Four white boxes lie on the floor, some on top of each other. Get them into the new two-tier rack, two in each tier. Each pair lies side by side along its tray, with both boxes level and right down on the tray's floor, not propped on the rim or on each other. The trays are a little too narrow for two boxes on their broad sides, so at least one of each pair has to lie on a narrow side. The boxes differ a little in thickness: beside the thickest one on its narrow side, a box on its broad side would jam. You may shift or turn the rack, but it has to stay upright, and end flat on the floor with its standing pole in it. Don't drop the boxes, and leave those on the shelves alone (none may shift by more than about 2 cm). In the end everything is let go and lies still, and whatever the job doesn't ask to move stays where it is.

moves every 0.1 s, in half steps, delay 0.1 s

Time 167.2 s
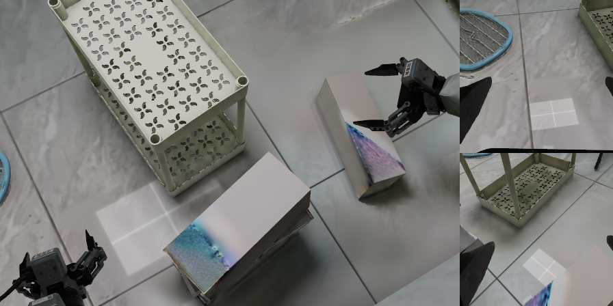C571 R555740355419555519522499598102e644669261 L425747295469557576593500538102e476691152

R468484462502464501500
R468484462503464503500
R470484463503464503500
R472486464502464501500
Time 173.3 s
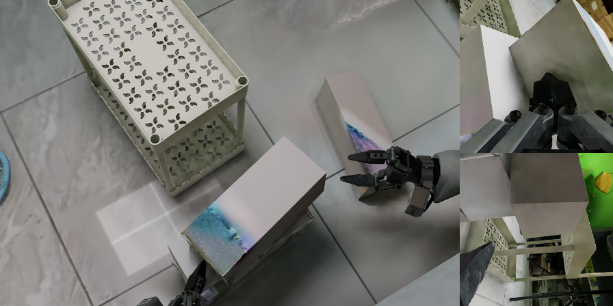C571 R548745324400503503497400503102e642666278 L489747286528531591564423507000e484681139

R505506489508498508500 L511500509
R504506491505498504500 L508498508
R502506496 L505498504
hold
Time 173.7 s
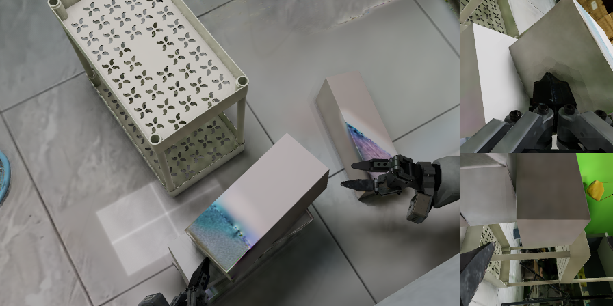C571 R549746322400499502501400500102e640668277 L490747287528531591564423507000e482681139

hold
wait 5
R487500499 L477496482
R474498500 L453492462501498503500
R468496499 L439494450
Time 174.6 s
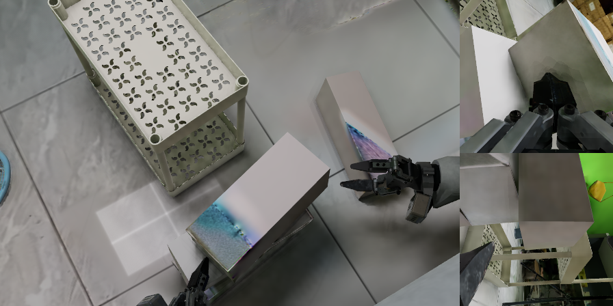C571 R547747322400500502500400500102e640669277 L487746284528530591564423506000e481680138

R465494500 L435498468498496510500
R464494502 L425502487495494517500
R464494502501498503500 L423500497496492520500
R465494500 L425500507495490522500
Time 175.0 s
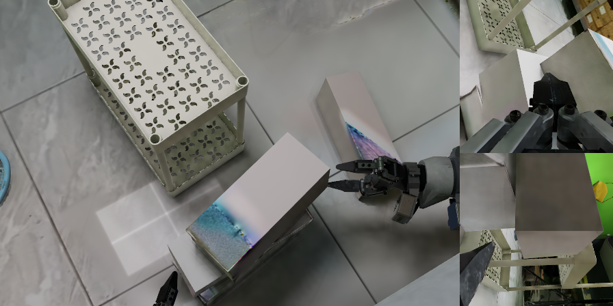C571 R541747322400500501500400499102e639670278 L473745281521535591570430510000e478677135

R465496500e493504512 L426504514494490524500
R466496498e494502513 L431500518495490522500
R465496496 L429500519495490522500
R466496498 L430500520494492524500
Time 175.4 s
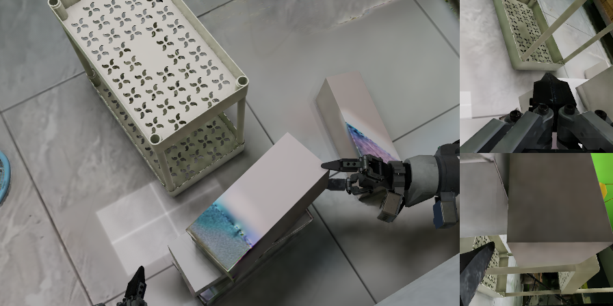C571 R535746322400500501500400499102e638671279 L459746284509541591580443519000e477678136

R467496497502498501500 L435500520495492522500
R479496498 L460498511497494512500
R490496498 L466500507498496510500
R496500498 L464502508497496512500
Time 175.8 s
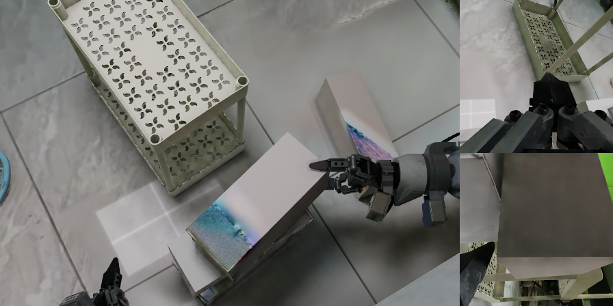C571 R531746322400500500500400498102e637672279 L450746287500544590585452523000e475680138

L464502508498494510500
L472502505497496507500
L477504503497496507500
Re499496513 L479502504499496508500
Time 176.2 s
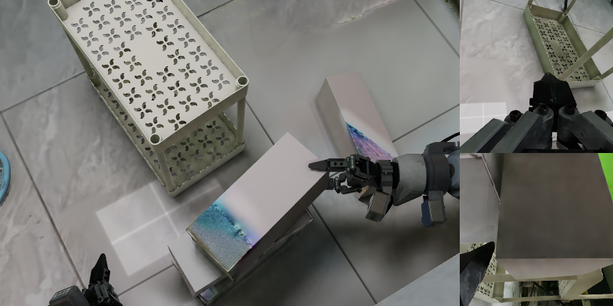C571 R530746322400499500501400499102e637672280 L444747288494546589587459527000e475682140

Re499494513 L481500503
L481500503498498504500
L481504503498498506500
L484502502498498506500
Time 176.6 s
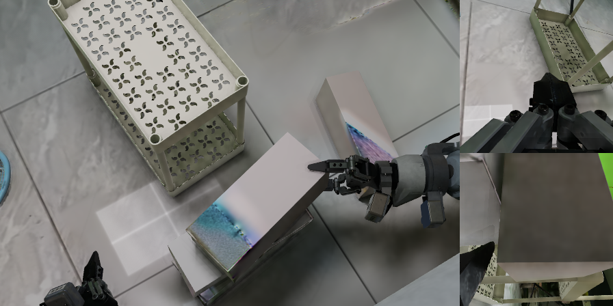C571 R530746322400500500500400499102e637671281 L442746289492546588588461528000e474682141

L489502500
L494502498
L496502498
L496502498
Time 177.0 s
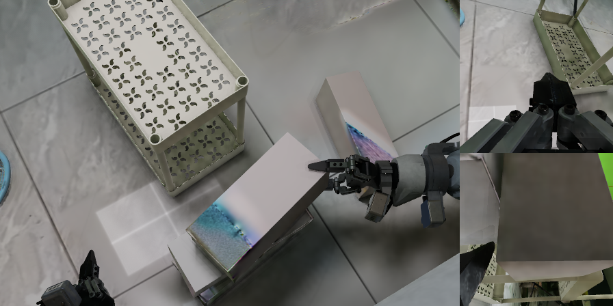C571 R530746322400500500500400499102e637671281 L441746290491546588588462529000e474683141

L496502498
L496502498
hold
R500500500500500500460
R500500500500500500460
R500500500500500500460
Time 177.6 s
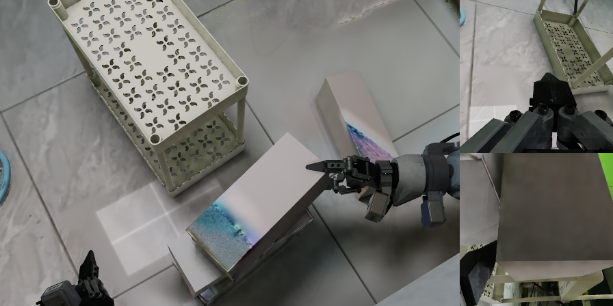C571 R531746322400500500500400499082e637671281 L440747289491546588588463529000e474683141

R498498499499500502460
R498498499499500502460
R498498499499500502460
R496460500
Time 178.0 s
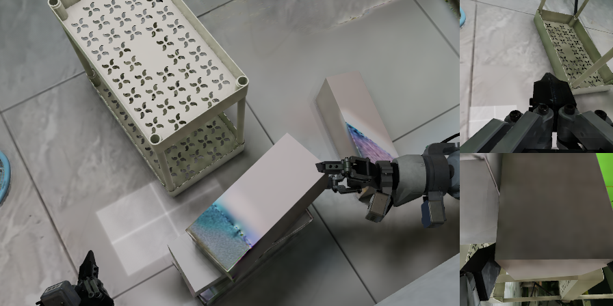C571 R531746322400500500500400499081e638669281 L440747289491546588588463529000e474683141

R495420502498502499490
R477396512489508500490
R457396514480514502490
R443400511472516503490
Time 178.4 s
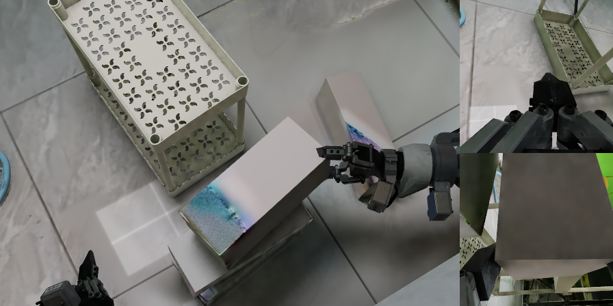C571 R527731326400502508499400507081e644659282 L440747289491546588588463529000e474683141

R440404513471518503490
R462438503483508504490
R484472491
R500500496
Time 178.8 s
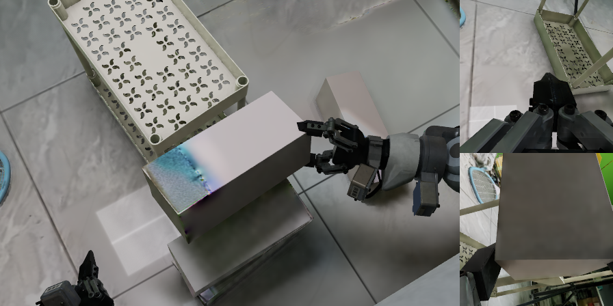C571 R520719327401502515501402520081e648651283 L440747289491546588588463529000e474683141

hold
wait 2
R478468510489510500490
R456438522476518501490
R442414519472518503490
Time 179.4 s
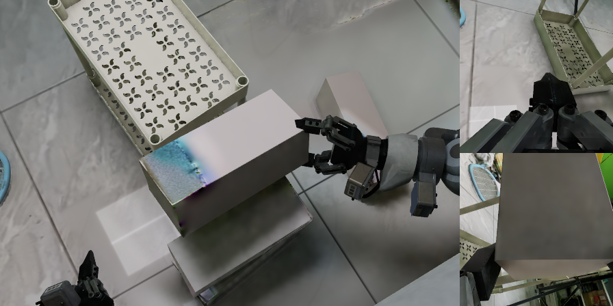C571 R516715331403505522502404529081e648649284 L440747289491546588588463529000e474683141

R441418516472518503490
R444432513473518502490
R446438514472520503490
R448442515472520503490
